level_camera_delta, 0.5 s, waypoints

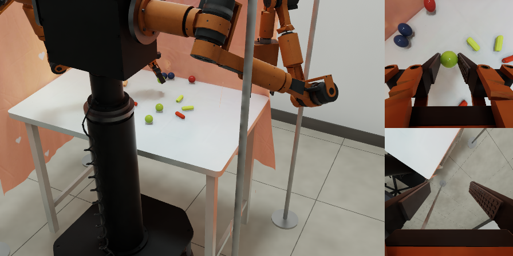R 226 786 1392, -1 100 -1, 98 1 21, 72. L -139 976 1878, 39 91 12, 38 -4 -93, 34. Camera 1056, 0 55 84, 100 0 0

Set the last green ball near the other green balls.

R500500500500500500500 L427532396498562491495
